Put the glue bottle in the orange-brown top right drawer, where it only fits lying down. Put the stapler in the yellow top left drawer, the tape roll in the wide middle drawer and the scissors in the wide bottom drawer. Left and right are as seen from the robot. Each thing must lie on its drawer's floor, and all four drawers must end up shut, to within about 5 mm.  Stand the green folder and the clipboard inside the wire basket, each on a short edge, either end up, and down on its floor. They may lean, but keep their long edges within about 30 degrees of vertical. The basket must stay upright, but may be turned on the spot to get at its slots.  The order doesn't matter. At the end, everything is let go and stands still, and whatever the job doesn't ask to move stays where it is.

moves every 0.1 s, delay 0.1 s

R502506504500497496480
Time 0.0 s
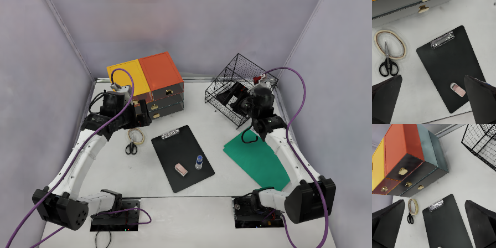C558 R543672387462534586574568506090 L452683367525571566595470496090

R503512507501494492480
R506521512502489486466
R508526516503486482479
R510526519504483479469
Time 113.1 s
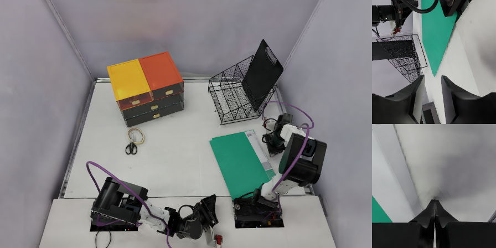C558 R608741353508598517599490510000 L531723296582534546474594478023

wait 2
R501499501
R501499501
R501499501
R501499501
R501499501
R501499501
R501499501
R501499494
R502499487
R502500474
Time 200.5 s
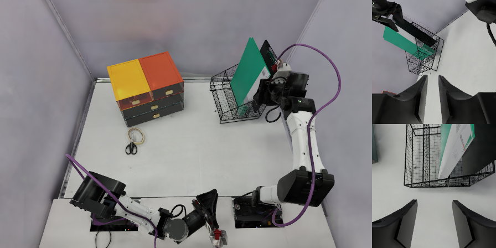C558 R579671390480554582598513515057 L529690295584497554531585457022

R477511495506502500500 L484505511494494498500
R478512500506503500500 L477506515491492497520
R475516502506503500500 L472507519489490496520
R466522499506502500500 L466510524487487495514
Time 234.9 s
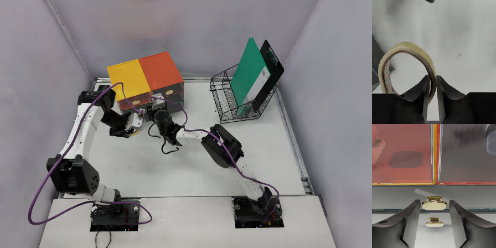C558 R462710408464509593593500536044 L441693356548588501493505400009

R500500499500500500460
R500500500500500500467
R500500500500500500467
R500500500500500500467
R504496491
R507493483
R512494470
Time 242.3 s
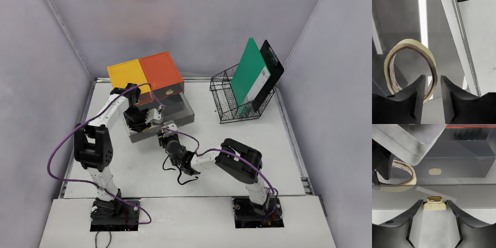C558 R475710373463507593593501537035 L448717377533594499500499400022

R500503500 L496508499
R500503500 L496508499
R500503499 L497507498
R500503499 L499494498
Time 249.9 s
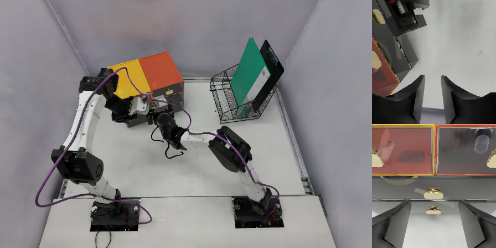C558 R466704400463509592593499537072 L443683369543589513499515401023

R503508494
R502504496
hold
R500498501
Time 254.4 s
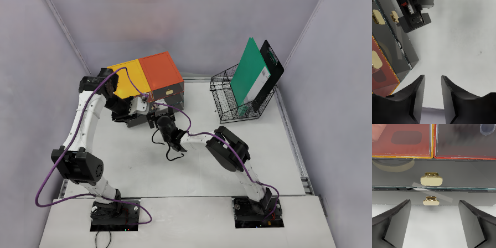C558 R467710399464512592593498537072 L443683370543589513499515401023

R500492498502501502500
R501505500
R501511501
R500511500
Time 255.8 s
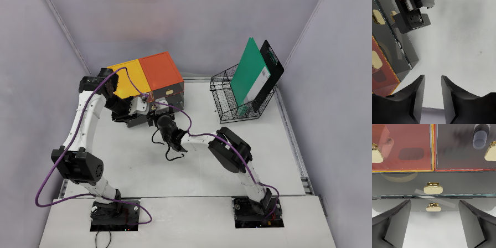C558 R466705398464508593593500536072 L443683370543589513499515401023

hold
hold
hold
hold
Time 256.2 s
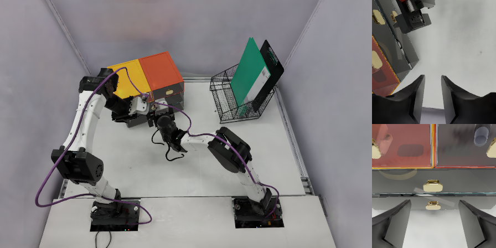C558 R466706398464509593593500536072 L443683370543589513499515401023

hold
hold
hold
hold
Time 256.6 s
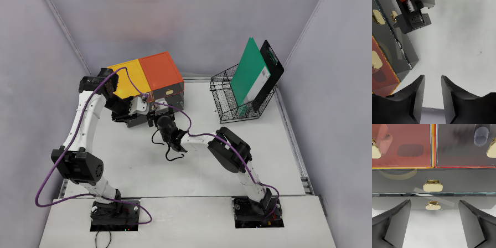C558 R466706398464509593593499536072 L443683370543589513499515401023

done
